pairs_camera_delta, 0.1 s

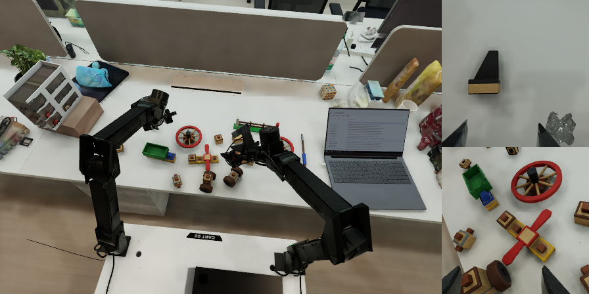R 27 16 845, -77 -7 63, 60 -40 69, 61. L -275 -108 1009, -21 4 98, 92 -33 21, 53. Camera 888, 2 -52 -85

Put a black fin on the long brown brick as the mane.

R: position x=+0 y=+0 z=+0 grip=+1 | L: position x=-27 y=+7 z=+23 rotation rx=-1.0 ry=-1.0 rz=-1.4 grip=+1
